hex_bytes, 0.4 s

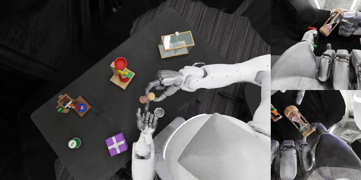R 72 709 109, -69 29 -66, 72 35 -60, 32, tips -46 -77 199, -45 -117 199, -22 -77 98, -3 -78 93, 16 -85 82. L 44 794 71, -12 -75 65, 66 43 62, 51, tips -54 63 200, -54 123 199, -28 75 100, -8 77 94, 9 86 86. Camera 996, 0 98 19, 100 0 0

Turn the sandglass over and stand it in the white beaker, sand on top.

800800800800800800CEF80080080080080080080080080080080080080080080080481B9B08398027AF712800800800800800800800800800800800800800800800
